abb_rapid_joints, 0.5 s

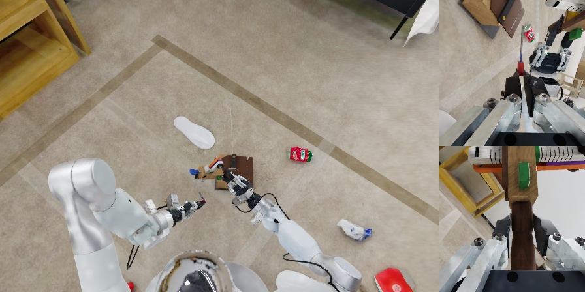R joints -41 47 -29 77 -29 37 40, 510 -72 360, 63 72 29, 25 -53 81, 24. L joints -60 -77 143 -129 150 -15 48, 379 9 355, 46 -66 -60, 38 -47 80, 6. Camera 80 -30 1531, 43 -2 -90, -1 -100 2
T_ROB_R: MoveAbsJ [-40.7,46.9,-29.0,76.9,-29.0,37.0,40.0], vmax, fine, tool0;
T_ROB_R: g_MoveTo 23.5;
T_ROB_L: MoveAbsJ [-59.9,-77.4,143.0,-128.6,150.3,-14.7,47.7], vmax, fine, tool0;
T_ROB_L: g_MoveTo 6.0;

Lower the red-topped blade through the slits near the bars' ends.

T_ROB_R: g_MoveTo 0.0;
T_ROB_L: MoveAbsJ [-63.0,-78.5,144.3,-124.6,158.2,-10.9,46.6], vmax, fine, tool0;
T_ROB_L: g_MoveTo 0.0;
